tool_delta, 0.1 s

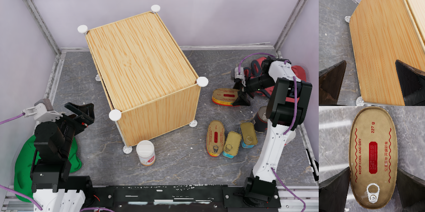R 304 924 581, -76 64 8, 10 -1 99, 70. L -289 707 395, -3 20 98, 82 -56 14, 84. Camera 961, -3 86 50, 100 3 0

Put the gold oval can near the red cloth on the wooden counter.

R518497511495500507482 L500500500
